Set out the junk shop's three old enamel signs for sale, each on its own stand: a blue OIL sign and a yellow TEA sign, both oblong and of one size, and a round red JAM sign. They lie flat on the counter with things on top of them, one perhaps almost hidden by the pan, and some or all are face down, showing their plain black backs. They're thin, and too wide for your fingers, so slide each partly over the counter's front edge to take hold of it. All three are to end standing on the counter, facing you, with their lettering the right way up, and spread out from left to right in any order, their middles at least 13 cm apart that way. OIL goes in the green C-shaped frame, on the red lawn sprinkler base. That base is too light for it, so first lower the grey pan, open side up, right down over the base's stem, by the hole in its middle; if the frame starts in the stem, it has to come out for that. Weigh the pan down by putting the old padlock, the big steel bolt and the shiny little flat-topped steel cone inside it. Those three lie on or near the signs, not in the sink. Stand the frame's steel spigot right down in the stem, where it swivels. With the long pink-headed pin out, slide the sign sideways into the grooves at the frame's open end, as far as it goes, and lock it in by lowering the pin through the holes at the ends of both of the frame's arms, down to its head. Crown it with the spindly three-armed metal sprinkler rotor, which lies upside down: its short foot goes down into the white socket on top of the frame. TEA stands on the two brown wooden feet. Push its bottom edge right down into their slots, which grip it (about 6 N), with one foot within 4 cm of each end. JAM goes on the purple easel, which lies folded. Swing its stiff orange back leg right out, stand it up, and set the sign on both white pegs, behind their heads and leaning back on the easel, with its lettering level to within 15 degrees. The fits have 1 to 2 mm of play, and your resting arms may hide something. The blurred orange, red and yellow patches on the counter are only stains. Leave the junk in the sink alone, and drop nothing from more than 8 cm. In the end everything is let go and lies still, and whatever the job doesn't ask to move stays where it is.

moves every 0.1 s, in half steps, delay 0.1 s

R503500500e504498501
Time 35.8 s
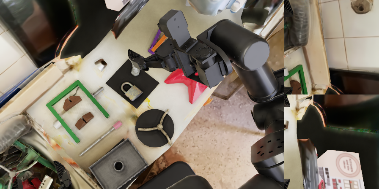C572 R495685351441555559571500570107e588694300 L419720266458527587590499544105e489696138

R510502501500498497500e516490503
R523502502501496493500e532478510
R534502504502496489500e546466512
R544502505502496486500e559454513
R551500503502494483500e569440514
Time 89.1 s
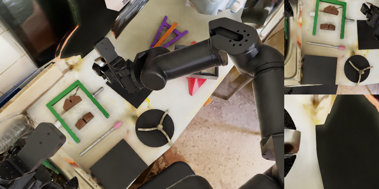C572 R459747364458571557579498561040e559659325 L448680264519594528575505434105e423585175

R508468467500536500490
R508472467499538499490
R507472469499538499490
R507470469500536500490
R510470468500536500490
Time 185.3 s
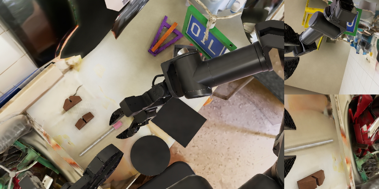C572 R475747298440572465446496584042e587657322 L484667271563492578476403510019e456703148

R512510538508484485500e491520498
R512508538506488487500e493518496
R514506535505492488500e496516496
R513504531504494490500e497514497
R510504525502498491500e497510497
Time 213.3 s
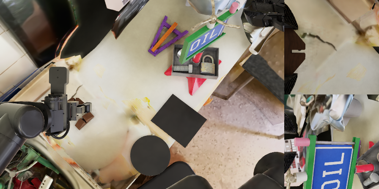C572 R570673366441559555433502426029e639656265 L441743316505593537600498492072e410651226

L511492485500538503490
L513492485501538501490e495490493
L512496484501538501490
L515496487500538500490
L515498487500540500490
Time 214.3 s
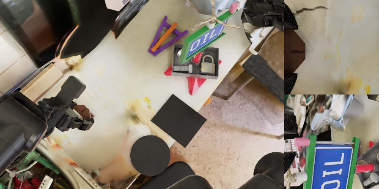C572 R570673366441559555433502426029e639656265 L448742309528592526570499429072e408643225

L513506482500540503490
L515506484500540500490
L512508484500540500490
L511510485500538500490
L511510485501538501490
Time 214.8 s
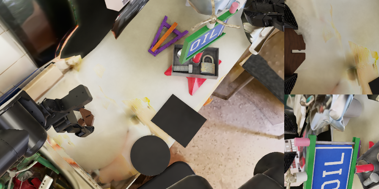C572 R570673366441559555433502426029e639656265 L451744305536592514538499407072e409642226

L512510484501540501490
L513512485500540500490
L512512487500538500490
L512516484499538501490
L513518482499540501490
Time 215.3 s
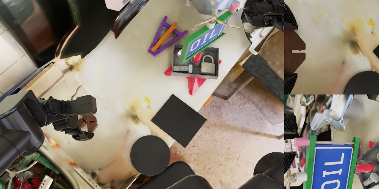C572 R570673366441559555433502426029e639656265 L454746301538592502507500400072e411643229

L515518484500540500490
L512518484500538500490
L512520484500538500490
L513520485500538500490
L513520482500538500490
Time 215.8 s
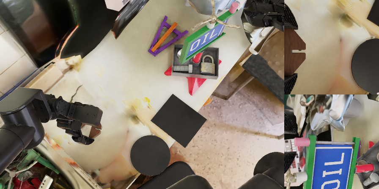C572 R570673366441559555433502426029e639656265 L458750297537592489472500404072e414646234

L513520482500540500490
L512518484499536501490
L511516488499530501490
L508514491500526500490e516528512
L508514491500522500490e515528508
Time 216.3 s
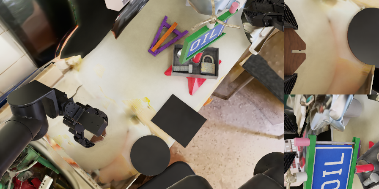C572 R570673366441559555433502426029e639656265 L460754294531593479444500417072e420651239

L512512492500520497490
L512510492500522500490
L507510493500518500490
L506506497500510500490
L501504499
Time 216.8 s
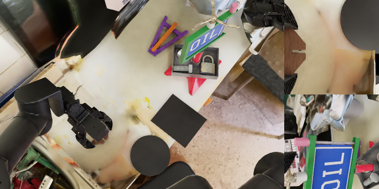C572 R570673366441559555433502426029e639656265 L462756292528593475433500426072e423655241

hold
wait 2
L501514499
L501526499
L501528499
L501522499
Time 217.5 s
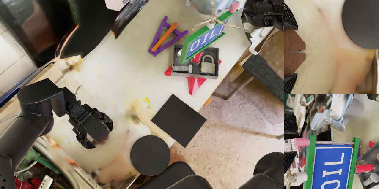C572 R570673366441559555433502426029e639656265 L462759292528593474432500426072e424657242

L500512500
L501506499500500500517e498516493
L500502500500500500517e498514493
L504500501500500497515
L501500501500500500508
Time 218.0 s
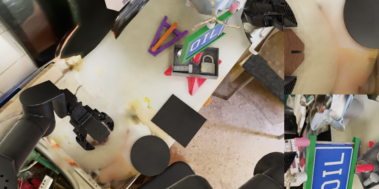C572 R570673366441559555433502426029e639656265 L462761292528593474432500427086e425660241

hold
hold
hold
hold
L499502501510500509500
L497504500521500522500
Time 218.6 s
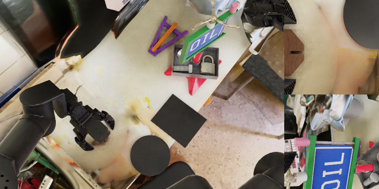C572 R570673366441559555433502426029e639656265 L462762293525594477433500426087e423658241

L501500496524502527500
L504500496524502527500
L504500493525502526500
L502500491525502526500e485492484
L504498493524502527500e492500490
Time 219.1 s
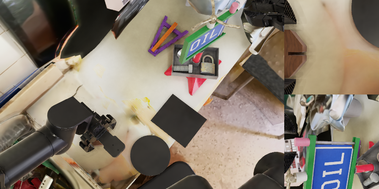C572 R570673366441559555433502426029e639656265 L460762294500600501433500426087e418651237

L508498491523502526500
L509498490523502526500
L507498490523502526500
L507498490523502526500
L507500490523502526500
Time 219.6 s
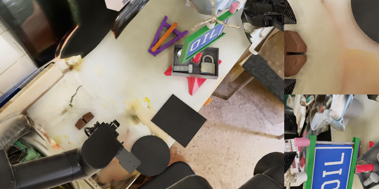C572 R570673366441559555433502426029e639656265 L460760294476594523433501426087e421652239

L508502488523502526500
L505502488523502526500e541542526
L504502487521502527500e548548525
L504506487521500527500
L505506491513500515500
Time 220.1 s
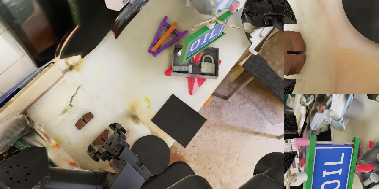C572 R570673366441559555433502426029e639656265 L461759294455578543432501426087e429659246

L501508493e510514501
L497502497
hold
hold
hold
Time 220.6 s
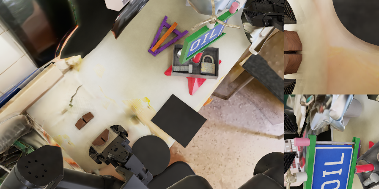C572 R570673366441559555433502426029e639656265 L461760293453577544432501427087e434661248

L500500500500500500460
L500500500500500500460
L500500500500500500460
L500500500499500501460
L500500500499500501460
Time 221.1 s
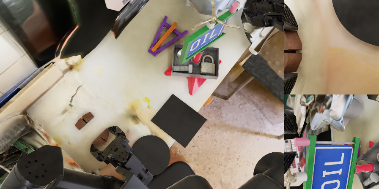C572 R570673366441559555433502426029e639656265 L461760293453577544432500427071e434661248

L500500500500500500460
L500478500
L500456500
L502464507501492487490
L506486511500484476490e448520456
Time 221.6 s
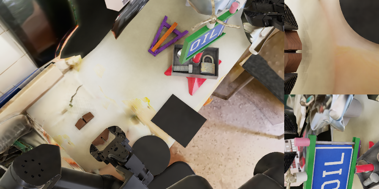C572 R570673366441559555433502426029e639656265 L462755293455578543433502425071e431659246

L508496512500480470490e446536446
L512500511498478469490
L513496512500480470490
L515496513500480470490
L512498511500480470490
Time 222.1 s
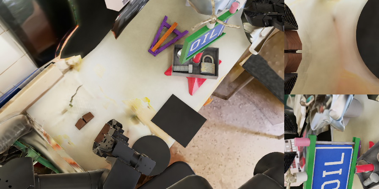C572 R570673366441559555433502426029e639656265 L464754295469588535450517415071e421664236

L513496512500480470490
L512496511500480470490
L513496512501480469490
L511496512498480469490
L513496512498480469490
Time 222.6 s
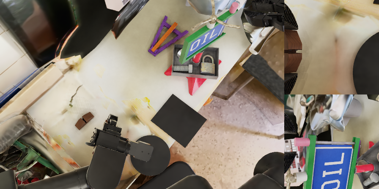C572 R570673366441559555433502426029e639656265 L467754298488594531472526408071e417670227

L511496515500480470490
L511498512500480470490
L509496514500480470490
L509496514500480470490
L509498514500478470490
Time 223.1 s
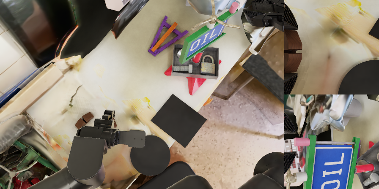C572 R570673366441559555433502426029e639656265 L470753301508595530496531405071e415677219

L508502512500478470490
L509502511500480470490
L508502512499480472490
L509502514500480470490
L509502514500480470490
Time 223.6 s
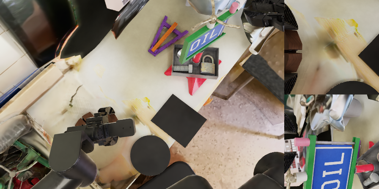C572 R570673366441559555433502426029e639656265 L473753305527590533520528406071e417684212

L506504511499480472490
L508502512500480470490
L508502512500478470490
L506504511499478472490
L508502512500480470490
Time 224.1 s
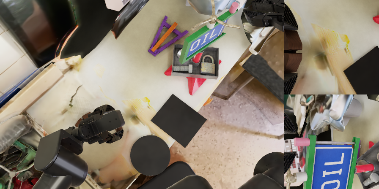C572 R570673366441559555433502426029e639656265 L475754307543581539543519412071e420690205

L509502514498480469490
L511502512498480469490e512518481
L511500512500480470490e513516482
L503502508501488484490
L502504507499488483490
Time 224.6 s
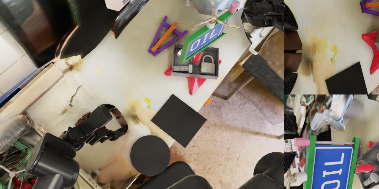C572 R570673366441559555433502426029e639656265 L477755310554570546560507420071e423695200

L509500511499484475490
L505502507499488483490
L503502503500496494490
L503496503
L503496503
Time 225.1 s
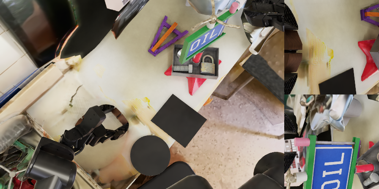C572 R570673366441559555433502426029e639656265 L478755311558564550566500424071e425698198

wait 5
L500518500
L499538499
L498534496500500500514
L501516496499500501512
L500502500500500500510
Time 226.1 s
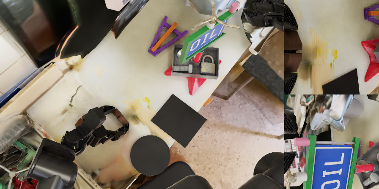C572 R570673366441559555433502426029e639656265 L478759311558564550566500425079e426698198

L500500500500500500505
hold
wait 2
L481480483
L463458466
L453454466
